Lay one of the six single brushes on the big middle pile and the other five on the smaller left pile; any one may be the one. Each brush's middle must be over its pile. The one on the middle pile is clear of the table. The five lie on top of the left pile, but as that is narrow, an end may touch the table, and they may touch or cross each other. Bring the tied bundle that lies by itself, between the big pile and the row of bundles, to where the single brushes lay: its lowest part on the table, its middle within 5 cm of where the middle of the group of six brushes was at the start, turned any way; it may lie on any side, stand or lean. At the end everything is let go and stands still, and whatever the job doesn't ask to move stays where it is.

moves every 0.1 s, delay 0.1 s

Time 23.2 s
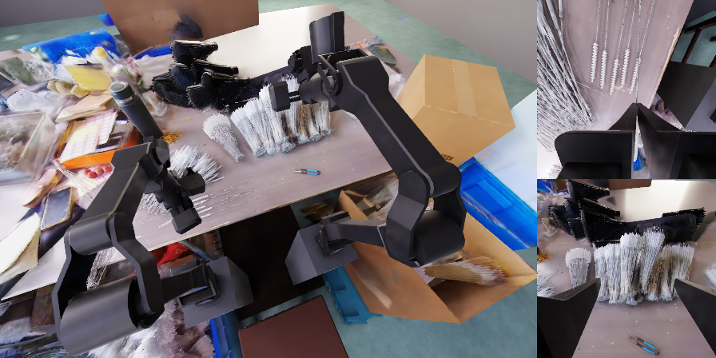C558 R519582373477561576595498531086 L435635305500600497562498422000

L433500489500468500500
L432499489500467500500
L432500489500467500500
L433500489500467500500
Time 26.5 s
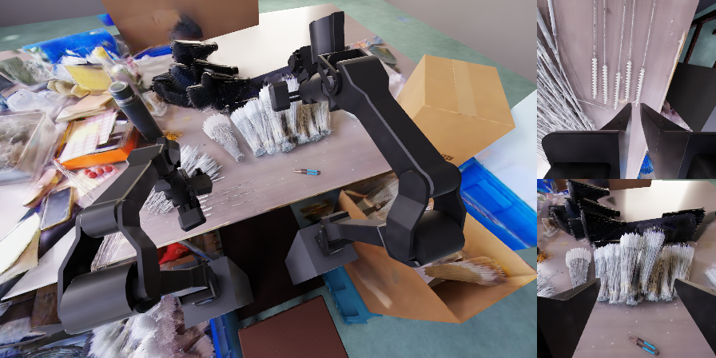C558 R519582373477561576595498531086 L443641310499600498546498411009

L536519507500505500500
L517512503
L505505501
hold
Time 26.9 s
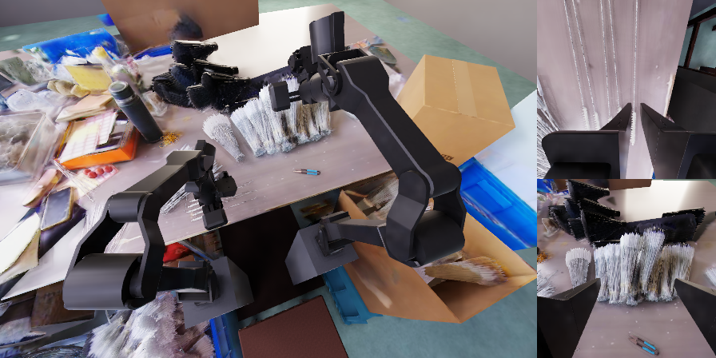C558 R519582373477561576595498531086 L455647313499600498538499408009

hold
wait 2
L500508500
L500515500
L500516500
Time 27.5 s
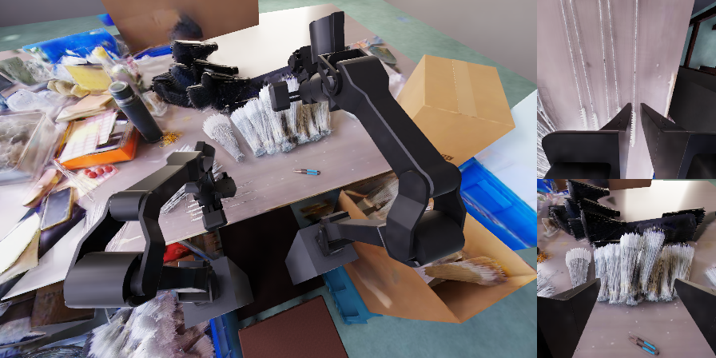C558 R519582373477561576595498531086 L455649313499600498538498408009

L500512500
L500508500
L500506500
L500503500500500500490
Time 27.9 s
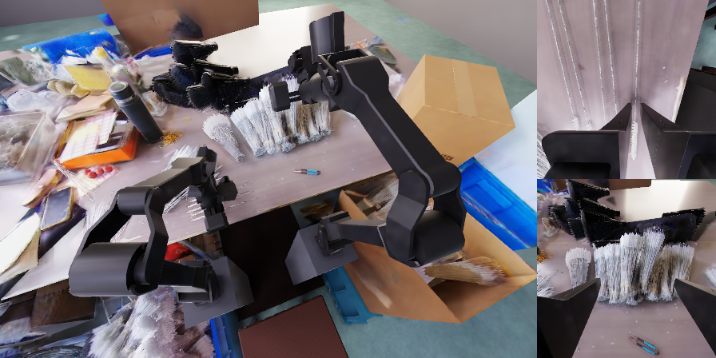C558 R519582373477561576595498531086 L455654313499600498538498408009

L500501499500500500490
hold
hold
hold
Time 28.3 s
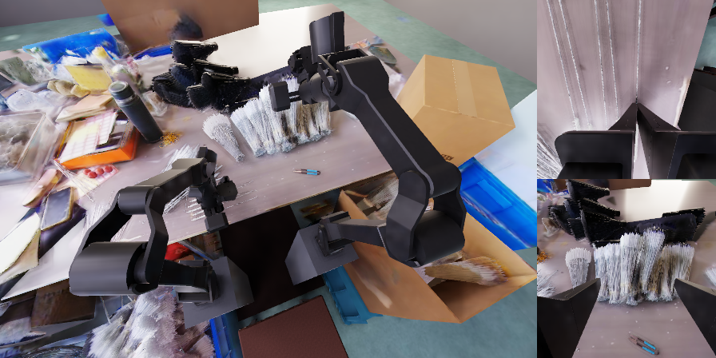C558 R519582373477561576595498531086 L455654313498600499538499408000

L500494499
L500488500
L500478501
L500472500
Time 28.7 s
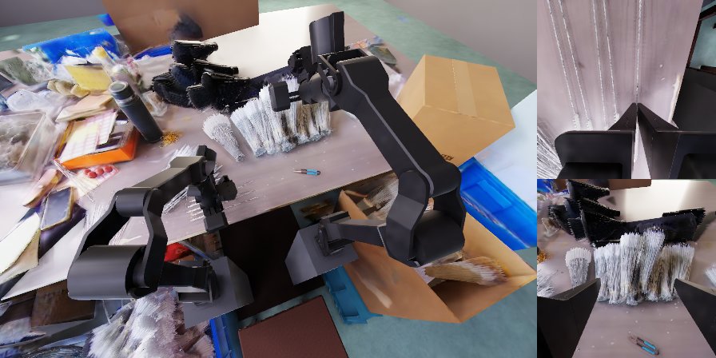C558 R519582373477561576595498531086 L455651313498600497538498408000

L500481501
L500494500
hold
hold
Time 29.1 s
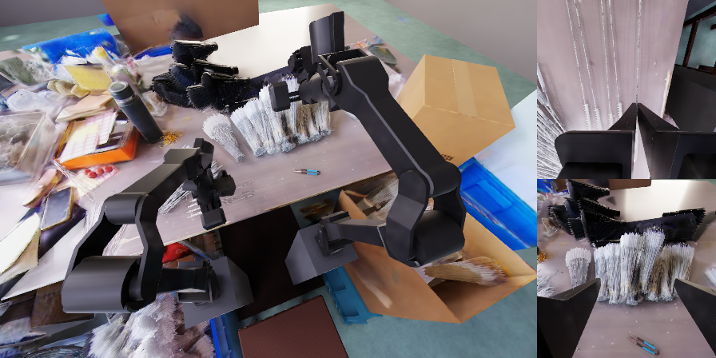C558 R519582373477561576595498531086 L455645313498600497538498408000

hold
L486486498
L471472495
L450470491500487500500
L438477487500473500500
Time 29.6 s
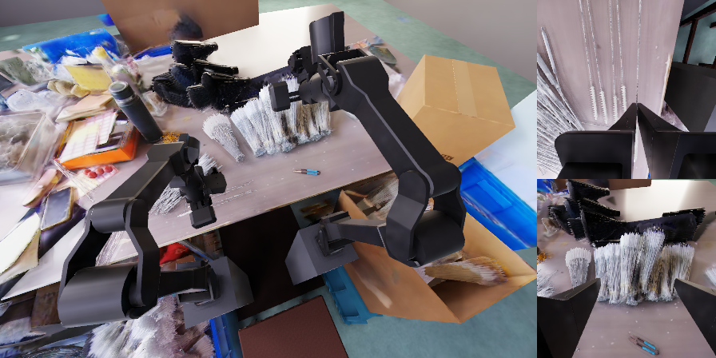C558 R519582373477561576595498531086 L447639311499600497540498408000

L430488486501465500500
L430496486500466500500
L429500486500466500500
L429500486500466500500
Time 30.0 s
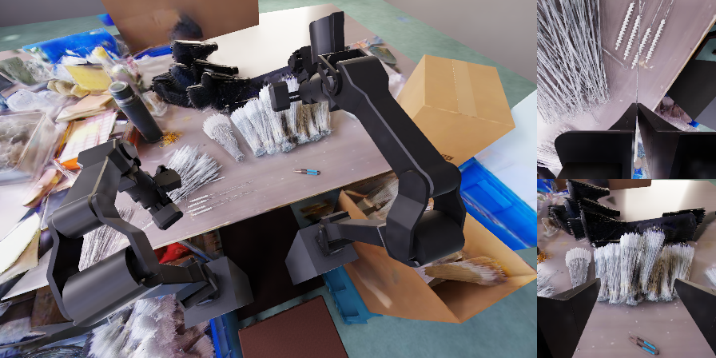C558 R519582373477561576595498531086 L420635305501600497576498435000

L429500485500465500500
L428499485500465501500
L429499486500465501500
L429500486500465500500
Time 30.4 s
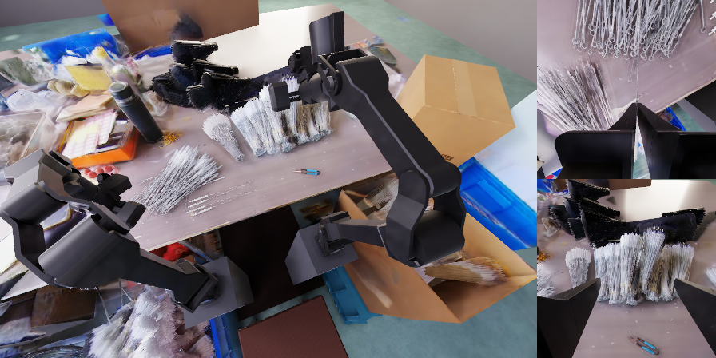C558 R519582373477561576595498531086 L392635299502600498598498478000

L432510486500470500500
L435520486500475500500
L455529491500487500500
L472532494500495500500
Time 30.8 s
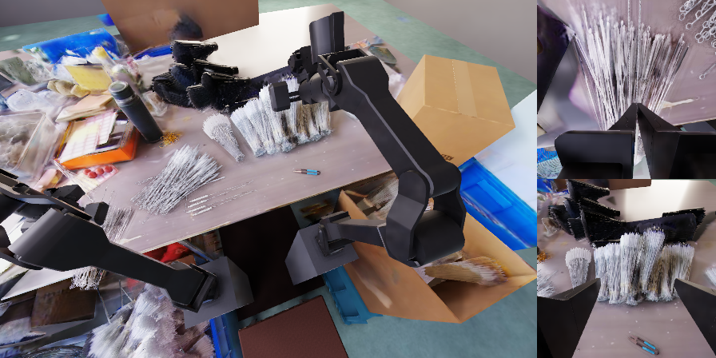C558 R519582373477561576595498531086 L366641293503600498599498517000

L490521498
L496506499
hold
hold
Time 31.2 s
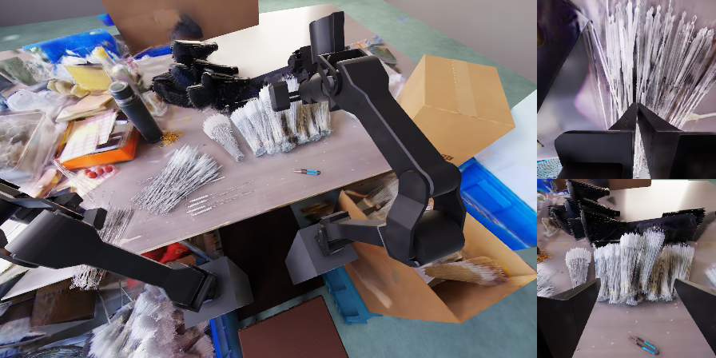C558 R519582373477561576595498531086 L362648292503600498598498519000

hold
hold
L500498501500500501514
L499496501500500501511
L514484504500502500509
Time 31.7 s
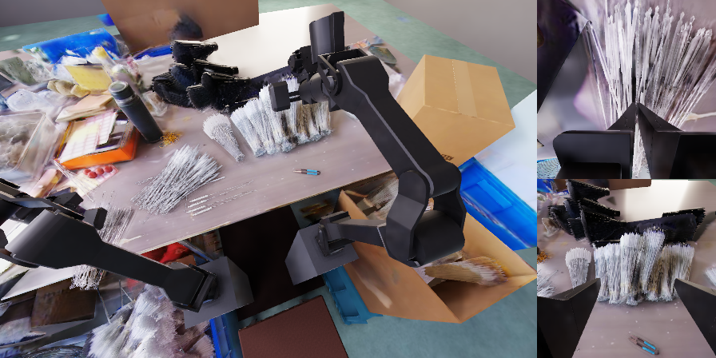C558 R519582373477561576595498531086 L362647292503600498598498519008

L528474507500503500500
L548477512500515500500
L561487516500526500500
L567498518500532500500
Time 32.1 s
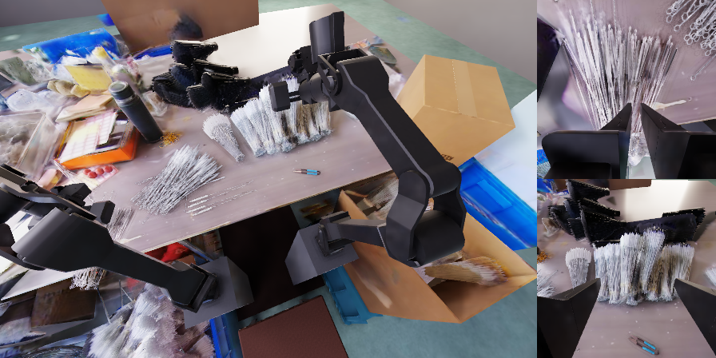C558 R519582373477561576595498531086 L375639296502600498600498506009

L567500517500532500500
L567502517500532500500
L567503517499532500500
L568502518500532500500
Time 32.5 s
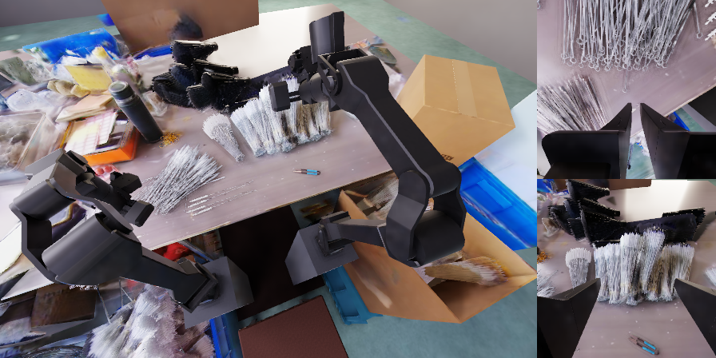C558 R519582373477561576595498531086 L402638304501600497592498462009

L568502517500531500500
L567502517500531500500
L568503517500532500500
L566510516500530500500
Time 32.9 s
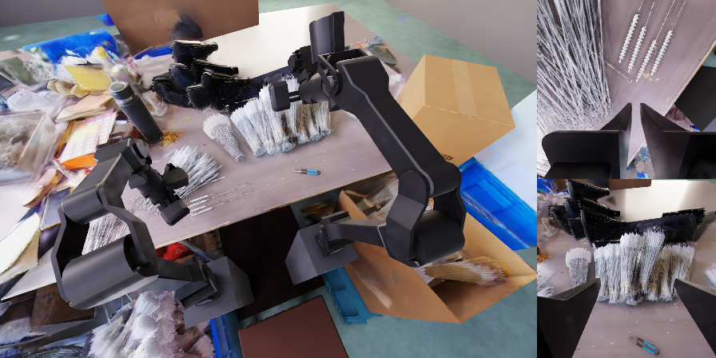C558 R519582373477561576595498531086 L429639311500600497567498426009

L564517516500527500500
L551520513500515500500
L538520510500505500500
L518513504
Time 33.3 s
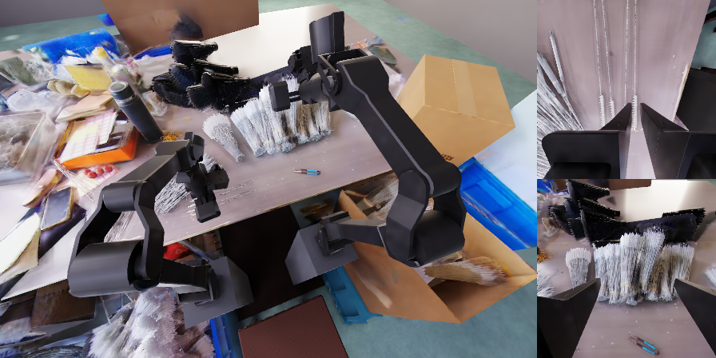C558 R519582373477561576595498531086 L451645318499600498541498409009

L506505501
L499501500
hold
hold
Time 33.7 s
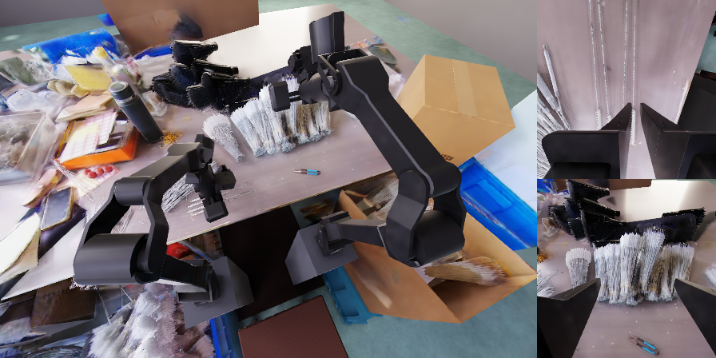C558 R519582373477561576595498531086 L454647318499600498542498409009

hold
L500507500
L501515500
L501516500
L501513500
L499508500
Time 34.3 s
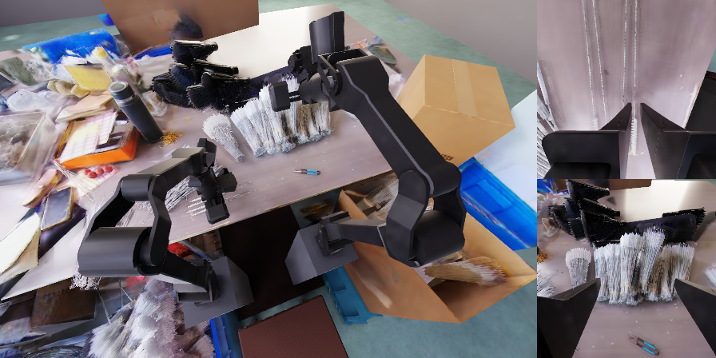C558 R519582373477561576595498531086 L455652319499600498542498409009

L499506500
L500503499499499501490
L500501499500499500490
hold
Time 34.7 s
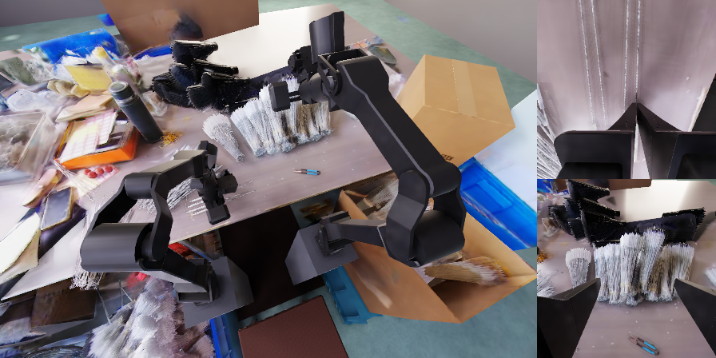C558 R519582373477561576595498531086 L455654319499600498542499409000

hold
hold
L500495500
L500489500
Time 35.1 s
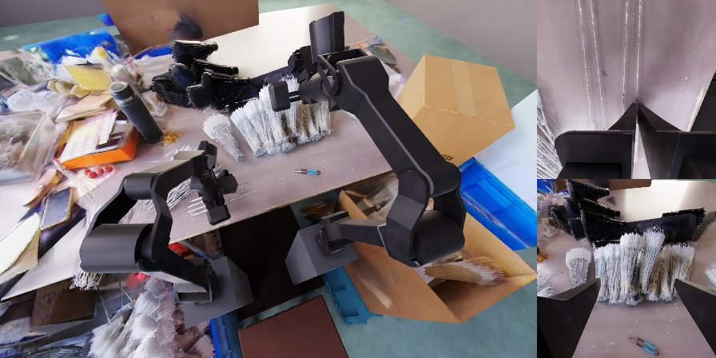C558 R519582373477561576595498531086 L455654319499600498543499410000

L500478501
L500472501
L500481501
L500494500
